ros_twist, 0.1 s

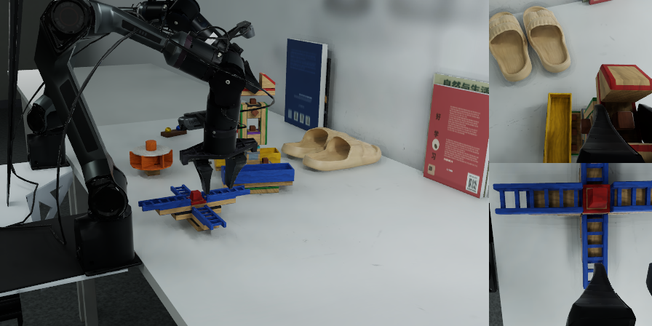R 202 -292 103, 7 26 -96, 100 -4 6, 40. L 399 -61 234, 68 -20 -71, -29 -96 0, 31. Camera -200 -1169 451, 44 84 -30, 89 -46 1

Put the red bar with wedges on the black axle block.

right_twist: {linear: {x: 0.000, y: 0.000, z: 0.000}, angular: {x: 0.00, y: 0.00, z: 0.00}}
right_gripper: {position: 0.039}
left_twist: {linear: {x: 0.000, y: -0.001, z: -0.020}, angular: {x: -0.02, y: -0.08, z: 0.02}}
left_gripper: {position: 0.000}
